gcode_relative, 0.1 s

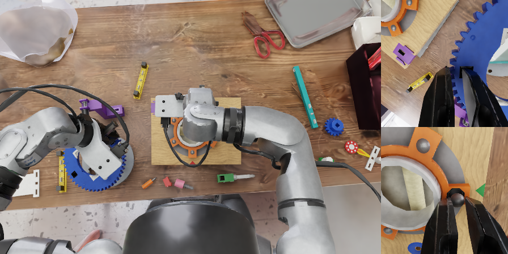R 314 -9 92, 26 4 -97, 96 -7 26, 13. L 235 172 158, 9 -29 -95, -54 79 -29, 12. Camera 106 9 737, 24 -1 -97, -5 -100 0

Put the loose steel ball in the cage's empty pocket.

T1 G91 G1 X-0.3 Y-0.3 Z0.0 A0.0 B0.0 C0.0 S0.0
T2 G91 G1 X0.0 Y0.0 Z0.0 A0.0 B0.0 C0.0 S0.0
